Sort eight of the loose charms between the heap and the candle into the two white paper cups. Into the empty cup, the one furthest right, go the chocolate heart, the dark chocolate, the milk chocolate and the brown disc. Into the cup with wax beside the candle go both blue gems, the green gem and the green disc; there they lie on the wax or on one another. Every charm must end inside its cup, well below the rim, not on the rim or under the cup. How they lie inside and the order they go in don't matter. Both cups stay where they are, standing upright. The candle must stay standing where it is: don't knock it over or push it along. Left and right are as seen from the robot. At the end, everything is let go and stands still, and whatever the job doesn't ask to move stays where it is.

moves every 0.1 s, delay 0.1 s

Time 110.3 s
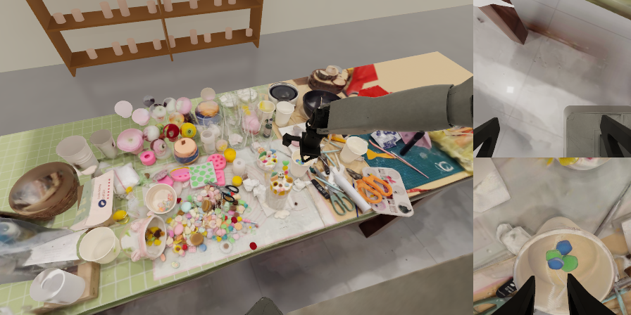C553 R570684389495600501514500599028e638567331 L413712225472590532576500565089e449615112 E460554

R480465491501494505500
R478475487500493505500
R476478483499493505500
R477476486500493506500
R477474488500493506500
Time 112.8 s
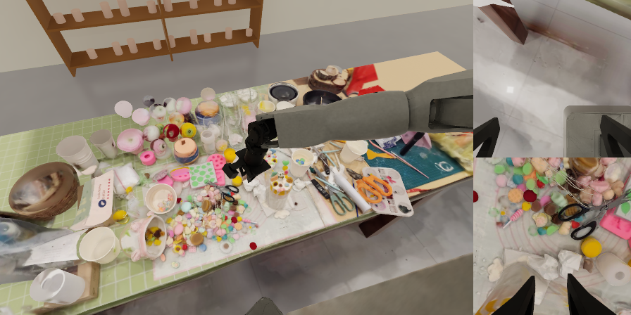C553 R511671354485598491440498580028e619579339 L413712225472590532576500565089e449615112 E460554

R484531489503494495500
R485532487502494495500
R484532488503494495500
R484531489503494495500
R485530489503494496500
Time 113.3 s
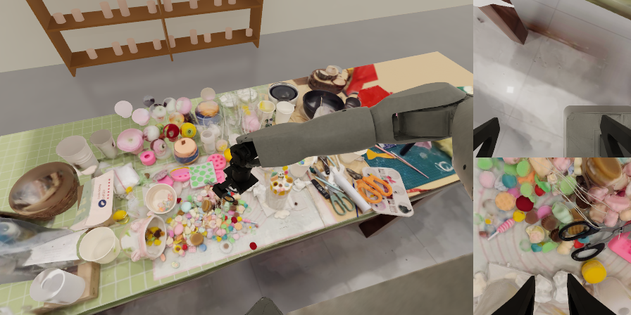C553 R504687350494600497433499574028e606588341 L413712225472590532576500565089e449615112 E460554

R486525491502495497500
R490519493502497497500
R495516496e490513495
R497515497e495512494
R501516496
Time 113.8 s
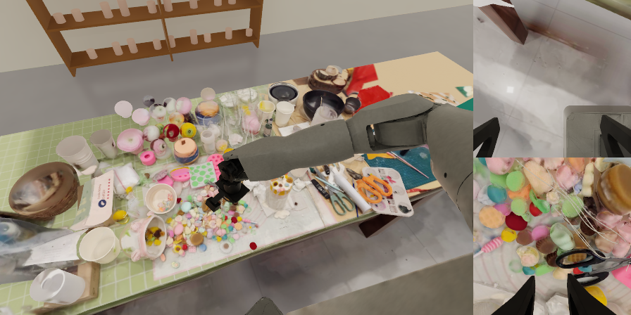C553 R499696348499600501428499570028e597595341 L413712225472590532576500565089e449615112 E460554

R502514496
R501509495
R500507496
R500508497
R501510497
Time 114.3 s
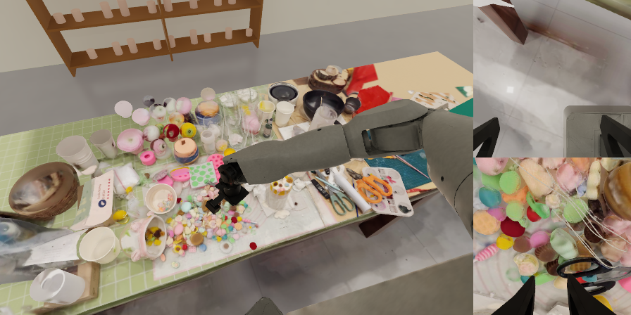C553 R499701348499600500429499570028e596598339 L413712225472590532576500565089e449615112 E460554

R501510496
R501507496
R501504496
R500502497
R500501498
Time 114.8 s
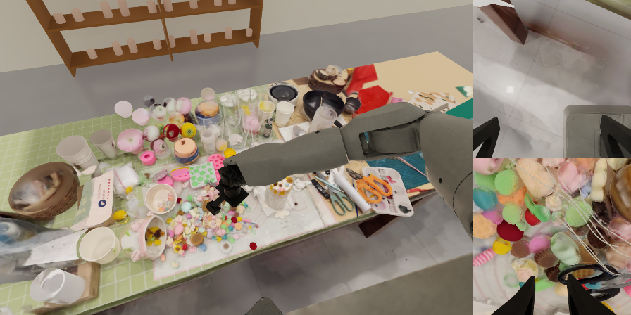C553 R500704347500600500429500570028e595599339 L413712225472590532576500565089e449615112 E460554

R501501498
hold
hold
hold
hold
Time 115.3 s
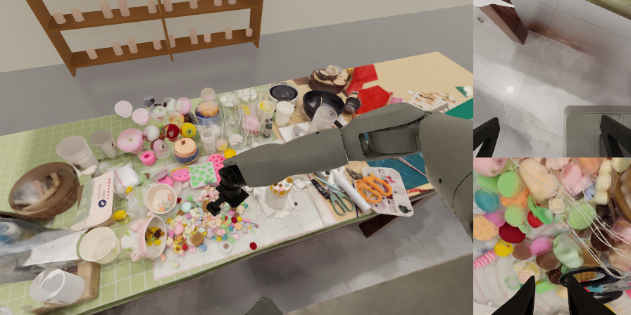C553 R500704347500600500429500570028e595599338 L413712225472590532576500565089e449615112 E460554

hold
R503506500500499500492
R507513501500499500492
R507517500500499500485
R504517497499500499487
R500512497499500500491
R496508498
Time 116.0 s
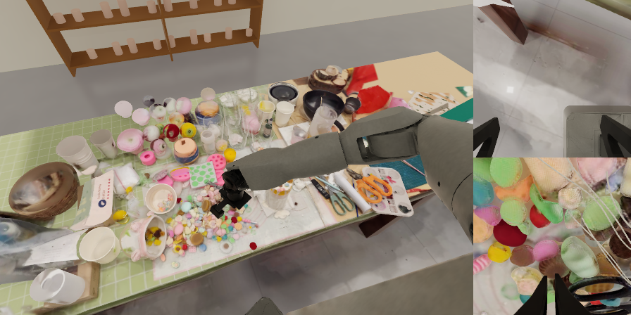C553 R502710348500600500428500569007e596601337 L413712225472590532576500565089e449615112 E460554

R499503500
hold
R503500499
R508500499
R511500498
R514501497
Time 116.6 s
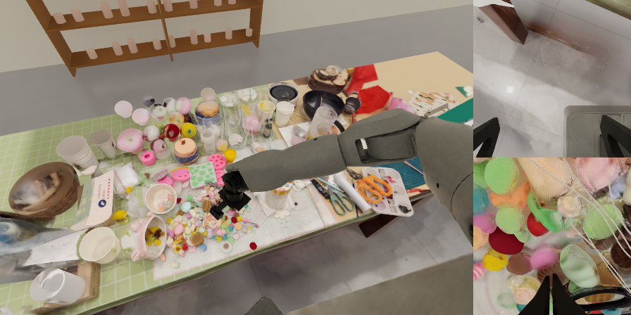C553 R502712347498600500427498569003e595602337 L413712225472590532576500565089e449615112 E460554

R514501497
R512501497
R509500498
R506501499
R504494499
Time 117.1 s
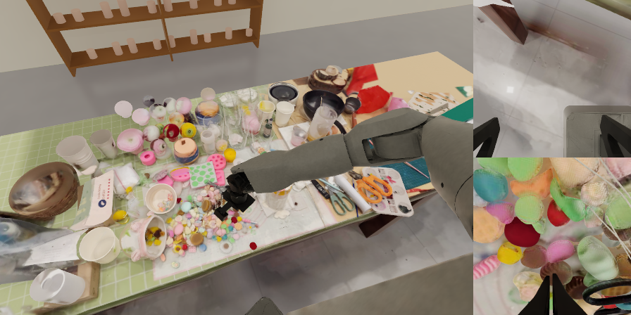C553 R505712346498600500427498568003e599601337 L413712225472590532576500565089e449615112 E460554

R504486499
R499476501
R492468505
R491479506
R493493506
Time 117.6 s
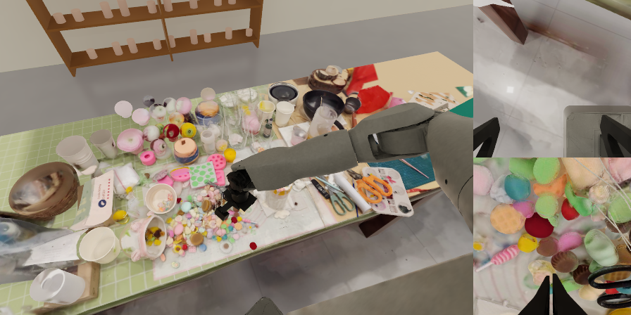C553 R505705344500600499427501568003e600598338 L413712225472590532576500565089e449615112 E460554

R499504504
R503508500
R501505498
R499501498
hold
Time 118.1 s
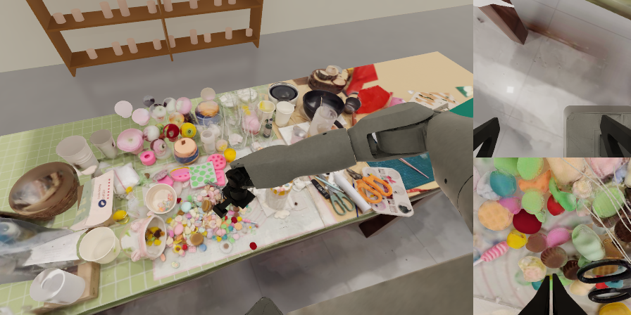C553 R505706346499600500428500569003e600598338 L413712225472590532576500565089e449615112 E460554

hold
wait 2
R497502499500501500531
R496506498500501499531
R495507498500501499519
R495505497
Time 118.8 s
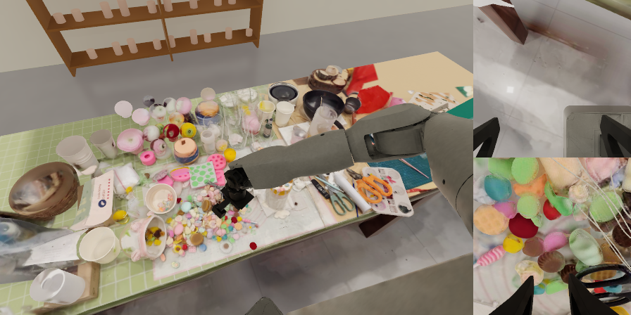C553 R504707346499600500428500569031e598599338 L413712225472590532576500565089e449615112 E460554

R499506498
R501507499
R502509499
R502506498
R501502498
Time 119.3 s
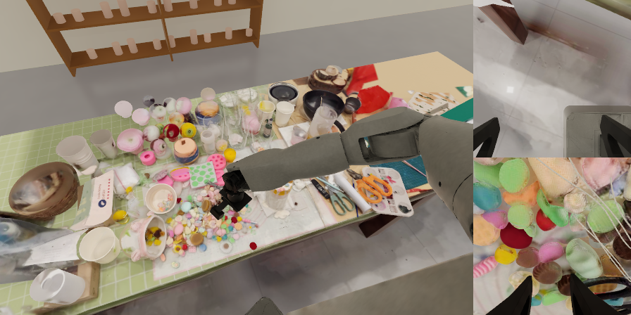C553 R503710346500600500429500570033e596601337 L413712225472590532576500565089e449615112 E460554

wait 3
R502503498
R503505498500499501500
R503505498
R503503499
R502501500
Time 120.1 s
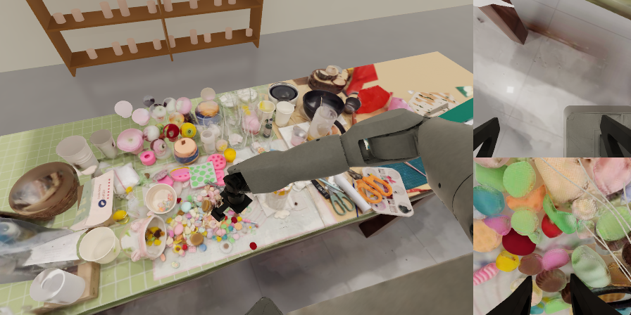C553 R503712345499600500428499569033e596602337 L413712225472590532576500565089e449615112 E460554

R501502501
R501504501
R501503500
R501502499
R502502499
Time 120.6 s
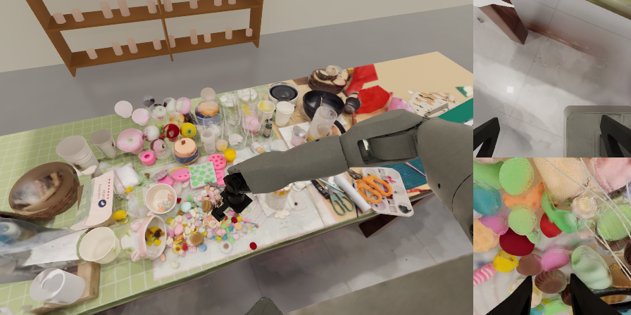C553 R503712346499600500428499569033e596602336 L413712225472590532576500565089e449615112 E460554

R501501499
R501501499
R502501499
R502501499
R502501499
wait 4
R501501499500500500495
R501501499500500500495
R501501499500500500490
R502500500500500500490
R502499500500500499490
R502499500500500499495
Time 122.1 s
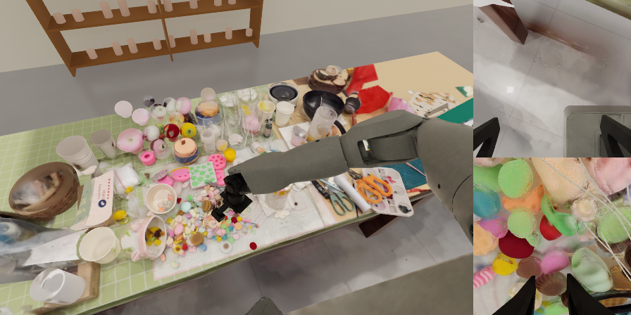C553 R503713345498600500428499569027e596602336 L413712225472590532576500565089e449615112 E460554

R501499500500500500495
R501499500500500500495
R501499500500500500505
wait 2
R501493500
R502487500
R502477502500501500500
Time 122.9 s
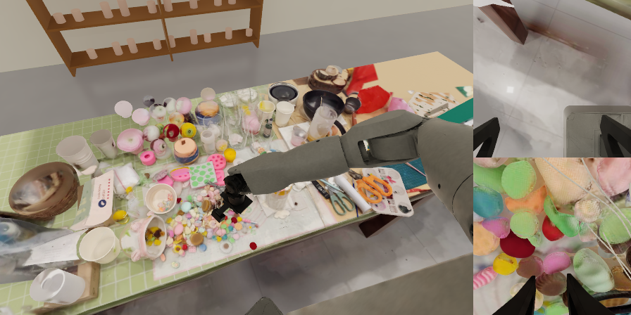C553 R503712344499600500428499569027e597602336 L413712225472590532576500565089e449615112 E460554

R498467506500503502500
R494457507498510506500
R492451509497516509500
R495453509497517509500
R501459503496517508500
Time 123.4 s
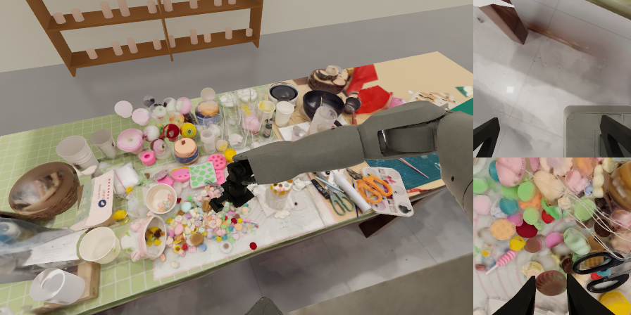C553 R502695344490599496439498579027e605596337 L413712225472590532576500565089e449615112 E460554

R501457498495516508500
R499451497495516508500
R495443501496514508500
R494439501497511506500
R502443505499511504500
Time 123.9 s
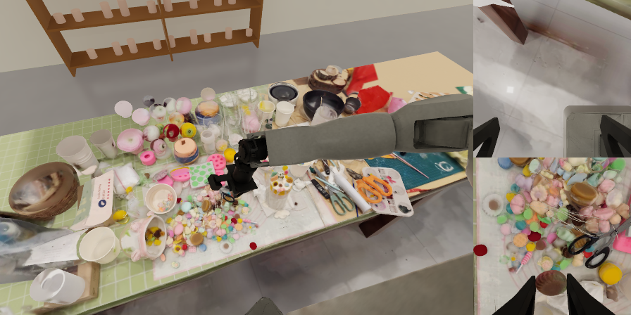C553 R501672342476597490463500593027e617589335 L413712225472590532576500565089e449615112 E460554

R510448509500512504500
R524465513500512502500
R532479516500512500500
R535489518500511499500
R535492516500511499500
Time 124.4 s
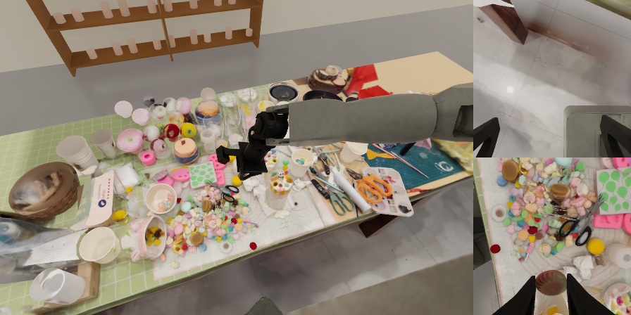C553 R506654347469595495481500598027e628580334 L413712225472590532576500565089e449615112 E460554

R534493517500511499500
R533493519501510499500
R533495520501510499500
R533496518501510499500
R533495519501510500500
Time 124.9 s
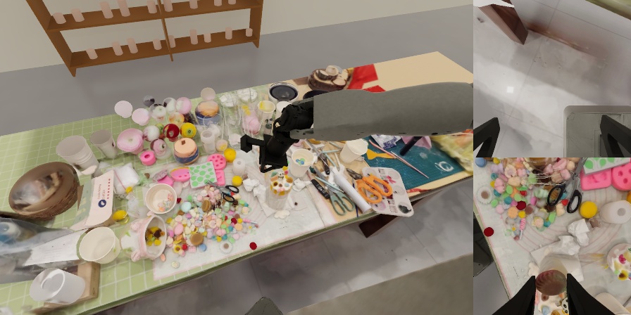C553 R525653355471596499502501600027e640567329 L413712225472590532576500565089e449615112 E460554

R532494520501510500500
R533494521501510499500
R533494522501510499500
R532495521501509499500
R533496520501509499500
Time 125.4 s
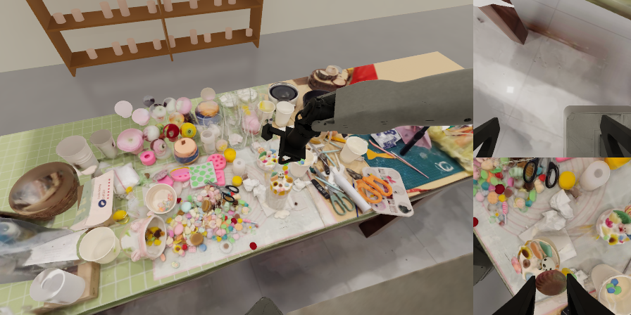C553 R540653363472596504519502598027e647554325 L413712225472590532576500565089e449615112 E460554

R532496520501510499500
R533496520501510499500
R532497521501509499500
R532498520501509499500
R531499520501509499500
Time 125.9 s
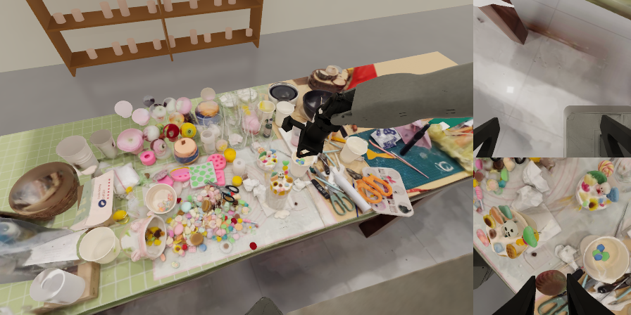C553 R557654371475597507535502594027e650544322 L413712225472590532576500565089e449615112 E460554

R531499520501508499500
R531499521501508499500
R531500520500508499500
R530501520500508499500
R530502519500508499500
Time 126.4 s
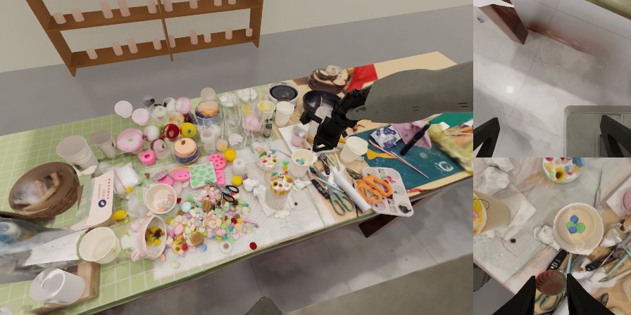C553 R573657379480597510548501588027e652539320 L413712225472590532576500565089e449615112 E460554

R529502519500508499500e498490501
R529502519500507498500e498491502
R533505519499507498500
R535507519499508498500
R532506518499508498500
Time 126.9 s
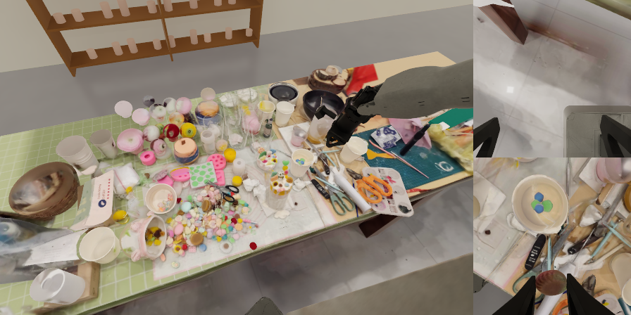C553 R589660387484598510559501581027e652537320 L413712225472590532576500565089e449615112 E460554

R528504518499507499500
R527504519500507499500
R527506518500507499500
R527507516499507499500
R527507517499507499500
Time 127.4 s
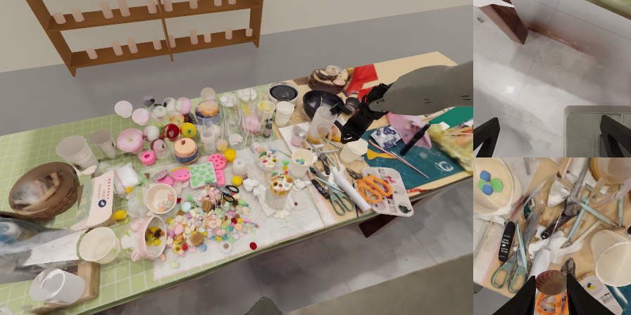C553 R606664395489599510569500572027e652538320 L413712225472590532576500565089e449615112 E460554

R527506518499507499500
R527506518499507499500
R527508517499507499500
R525508516499506499500
R514505510499504500500
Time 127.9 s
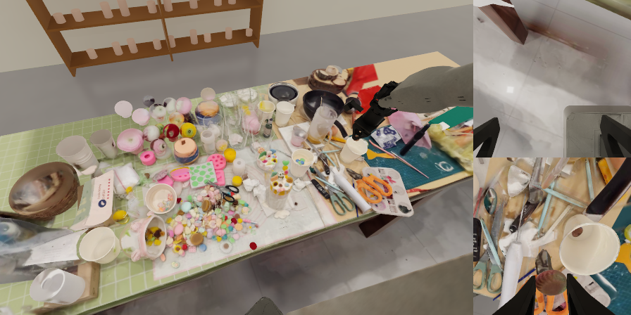C553 R621669403493599509577500564027e651543321 L413712225472590532576500565089e449615112 E460554

R510506509500503500500
R509507510
R510508510500502500500
R507506508
R503504507
